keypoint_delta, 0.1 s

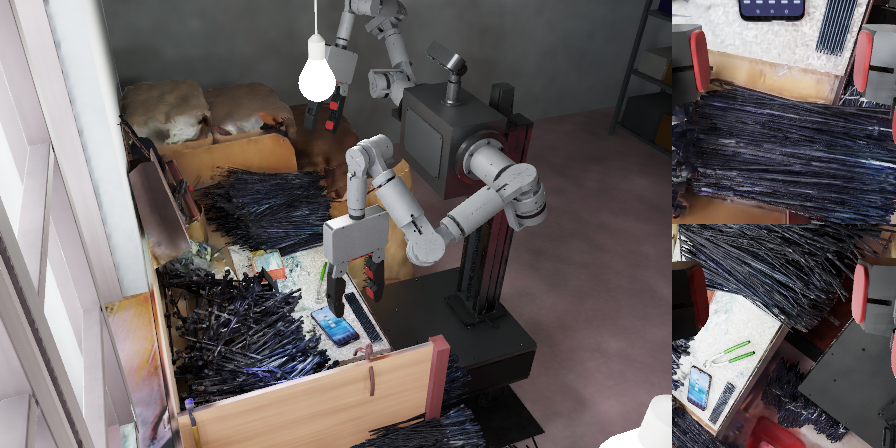R -56 930 1986, -25 91 -33, 58 41 70, 106. L 55 1123 1251, 1 100 -3, 88 0 48, 106. Camera 1288, 0 56 83, 100 0 0

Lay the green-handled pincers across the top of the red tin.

R479522444544516487497499525 L502499498499499500499499500
